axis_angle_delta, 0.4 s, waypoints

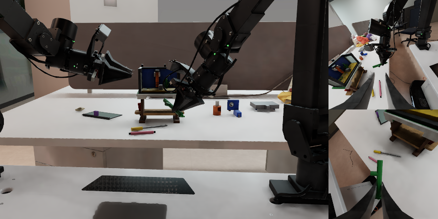R 303 -59 82, 23 61 -76, 70 -65 -31, 10. L 263 69 182, 18 -96 -23, -96 -12 -26, 24. Camera -474 -85 264, 97 8 -23, 8 -100 0

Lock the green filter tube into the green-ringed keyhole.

right position: -1.2 3.9 3.2; rotation: 0.41 -0.61 0.68 38.4; gripper: 0.0
left position: -0.1 -0.7 -0.4; rotation: 0.22 0.53 -0.82 0.9; gripper: 2.3
